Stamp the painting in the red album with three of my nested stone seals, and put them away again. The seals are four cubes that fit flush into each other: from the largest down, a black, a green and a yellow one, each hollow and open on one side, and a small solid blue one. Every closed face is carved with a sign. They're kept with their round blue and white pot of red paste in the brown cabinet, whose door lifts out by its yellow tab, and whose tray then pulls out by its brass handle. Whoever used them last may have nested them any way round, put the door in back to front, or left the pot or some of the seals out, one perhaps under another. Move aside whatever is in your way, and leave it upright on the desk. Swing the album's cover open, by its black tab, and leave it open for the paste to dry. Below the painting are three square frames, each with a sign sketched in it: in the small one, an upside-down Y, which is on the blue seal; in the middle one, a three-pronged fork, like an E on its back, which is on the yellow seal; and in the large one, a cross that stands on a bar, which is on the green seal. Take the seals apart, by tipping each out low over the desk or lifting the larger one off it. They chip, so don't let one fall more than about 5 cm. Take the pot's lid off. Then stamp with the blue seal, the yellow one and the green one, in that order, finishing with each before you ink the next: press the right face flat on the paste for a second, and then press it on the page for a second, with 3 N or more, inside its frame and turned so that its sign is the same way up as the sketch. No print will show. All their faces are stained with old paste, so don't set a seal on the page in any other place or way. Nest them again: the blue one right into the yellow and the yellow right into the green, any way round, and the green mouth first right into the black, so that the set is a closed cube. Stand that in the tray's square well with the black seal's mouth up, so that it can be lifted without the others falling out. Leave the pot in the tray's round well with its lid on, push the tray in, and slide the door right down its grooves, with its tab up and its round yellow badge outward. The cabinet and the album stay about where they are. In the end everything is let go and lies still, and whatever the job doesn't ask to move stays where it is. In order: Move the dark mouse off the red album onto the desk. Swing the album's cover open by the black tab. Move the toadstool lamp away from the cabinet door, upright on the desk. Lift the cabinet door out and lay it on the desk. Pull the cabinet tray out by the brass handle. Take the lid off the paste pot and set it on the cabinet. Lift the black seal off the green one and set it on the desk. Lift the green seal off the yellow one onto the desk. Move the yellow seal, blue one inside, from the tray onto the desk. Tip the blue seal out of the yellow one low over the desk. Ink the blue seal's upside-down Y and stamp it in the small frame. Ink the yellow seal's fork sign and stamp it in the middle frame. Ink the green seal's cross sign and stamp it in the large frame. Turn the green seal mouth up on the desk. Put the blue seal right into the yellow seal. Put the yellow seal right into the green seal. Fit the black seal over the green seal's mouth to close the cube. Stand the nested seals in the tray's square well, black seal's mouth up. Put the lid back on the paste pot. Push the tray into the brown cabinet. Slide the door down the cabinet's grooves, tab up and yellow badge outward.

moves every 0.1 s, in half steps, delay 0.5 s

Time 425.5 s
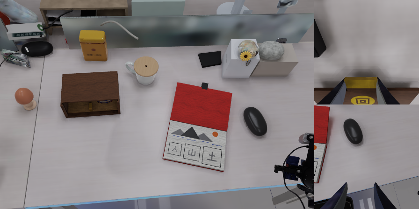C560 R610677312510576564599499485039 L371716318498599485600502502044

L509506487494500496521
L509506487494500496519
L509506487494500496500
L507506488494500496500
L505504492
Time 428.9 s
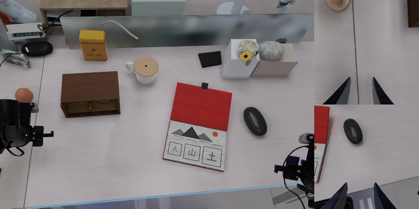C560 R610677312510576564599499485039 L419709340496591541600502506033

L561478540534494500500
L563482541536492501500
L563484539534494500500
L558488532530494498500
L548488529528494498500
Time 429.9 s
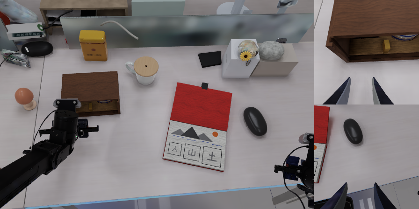C560 R610677312510576564599499485039 L449707353492567574600502508033

L513488513512496499500
L515490511512498499500
L515490511512496499500
L513488513512496497500
L513490511512496499500
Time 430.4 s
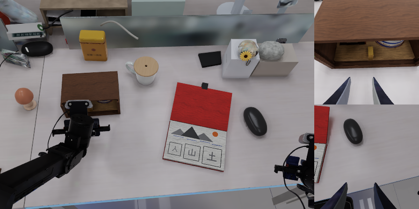C560 R610677312510576564599499485039 L455707356491560580599502510033

L507488511510496499500
L503486508508498499500
L499486508506498496500
L499486508506498496500
L499486508506498496500
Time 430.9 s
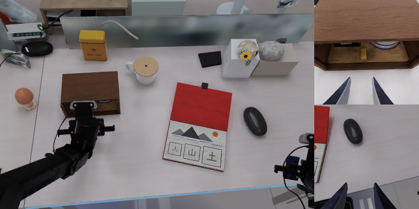C560 R610677312510576564599499485039 L459708357490556582599502510033

L499486508506498496500
L500488506506498498500
L500492504
L498494502
hold
hold
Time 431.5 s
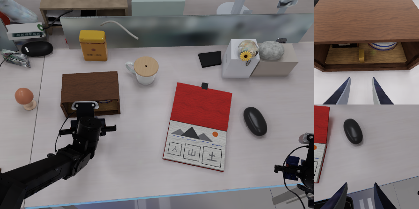C560 R610677312510576564599499485039 L459707357490555583599502511033

L497504512
L496508524
L495520542
L494530552
L494528550
L497524540
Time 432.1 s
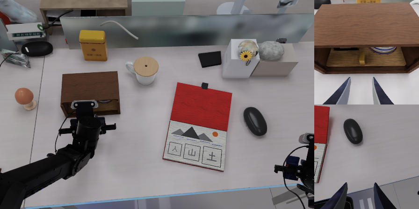C560 R610677312510576564599499485039 L459706358490553584599501512033

L500516524
L503512512
L504506504
L504506502
L504506500498502500467
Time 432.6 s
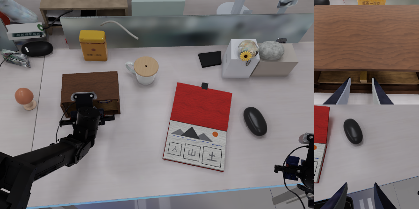C560 R610677312510576564599499485039 L457710369488553584599500514033

L504506500498502500467
L504506500498502500481
L500506498498500502491
L500506498498500502491
L498506498498500502491
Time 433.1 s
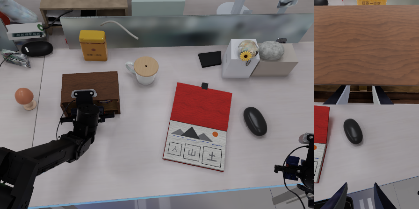C560 R610677312510576564599499485039 L457711371489553584599500513027

L500506496
L503504492
L504504476
L505504460
L506504440
L507504430
L507504426
L507504434
L504504450
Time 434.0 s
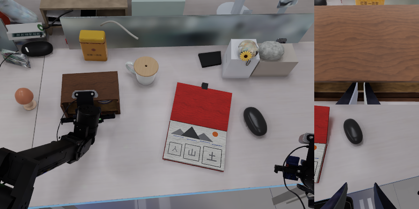C560 R610677312510576564599499485039 L458711368490553584599500512010

L503504458
L503504462
L502504466
L502504472
L502504478
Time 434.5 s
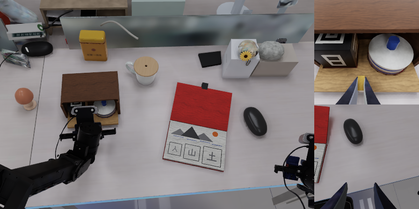C560 R610677312510576564599499485039 L459711354490553584599500512010

L501504480
L502504478
L502504476
L501504482
L501506484
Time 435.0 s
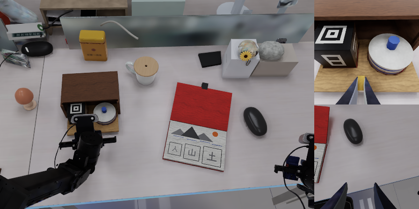C560 R610677312510576564599499485039 L460711349490553584599500512010

L501506484
L501504486
L501504490
L501504492
L501504492
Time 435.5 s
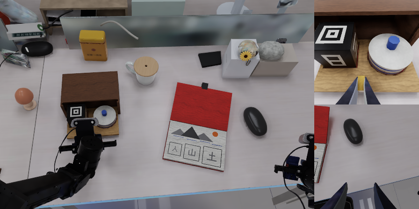C560 R610677312510576564599499485039 L460711346489553584599501512010

L501504492498500500521
L501504492498500500521
L500502496500500498517
L502494504
L502492506
L502494504
L500496502
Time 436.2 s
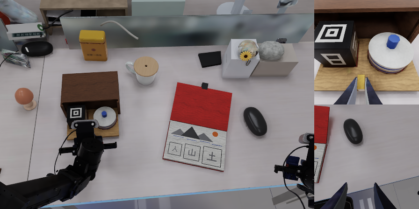C560 R610677312510576564599499485039 L460712344489554583599502512028

hold
hold
hold
hold
L501494492
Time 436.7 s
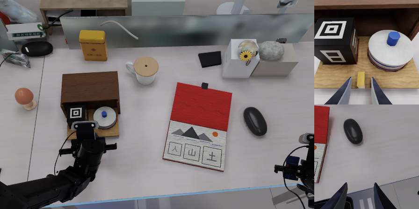C560 R610677312510576564599499485039 L460712344489553584599501512030

L499486482498500500500
L507476488490500499509
L516474497480500501509
L529476518472500500506
L532484526468502498500
L521500516476502500500
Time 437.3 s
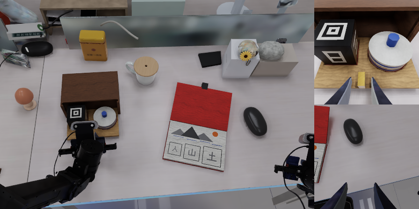C560 R610677312510576564599499485039 L460710343490553584599499512030

L513506509478500502500
L513502513480500503500
L515492517484500499500
L511498513484500501500
L509502509486500501500
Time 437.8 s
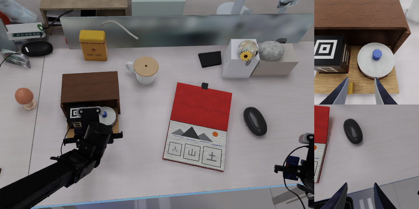C560 R610677312510576564599499485039 L467703348492565576599499511040

L506504504490500501500
L504504504492500501500
L506502506492500501500
L507498509492500501500
L505498508490500501500
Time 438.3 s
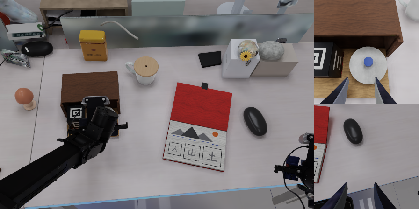C560 R610677312510576564599499485039 L470701352492572568599500512040

L504502504492500501500
L500506498
L498506496
L498506498
L500504498
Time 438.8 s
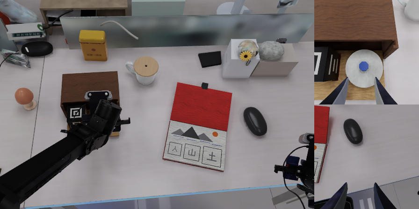C560 R610677312510576564599499485039 L472700354492575565599500512040

L500504498
hold
hold
L501506508
L501510514
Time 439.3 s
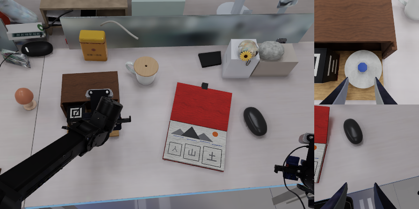C560 R610677312510576564599499485039 L471700354492576564599500512040

L500522524
L498528532
L498526530
L498520522
L501508514
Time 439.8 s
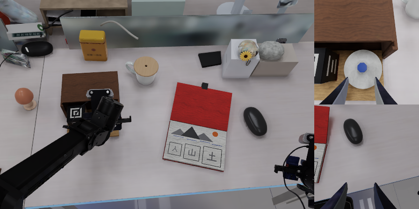C560 R610677312510576564599499485039 L472701355491577563599501512040

L499506508
L500506502
L500506500
L500506500498502500461
L500506500498502500461
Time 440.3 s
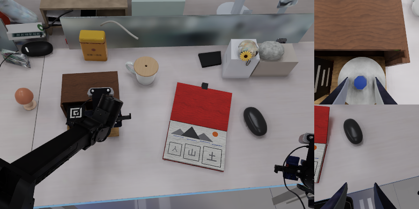C560 R610677312510576564599499485039 L471707360491577563599501513040

L500508496498502500474
L500508496498502502486
L500508496498502500486
L500506496498500500486
L498502494
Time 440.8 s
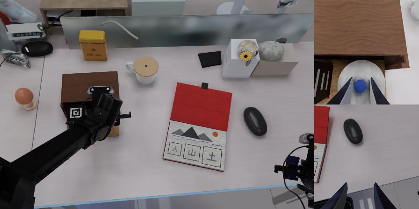C560 R610677312510576564599499485039 L471706361492576564599500513016

L497498492
L499488488
L499478484
L500464478
L500450476
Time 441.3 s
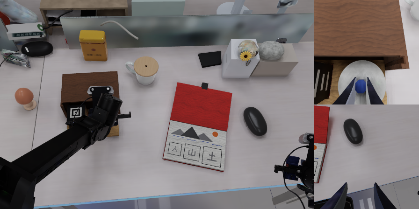C560 R610677312510576564599499485039 L471706361492576565599500512016

L502430478
L505418484
L505424492
L502432502
L498454504
L498470504
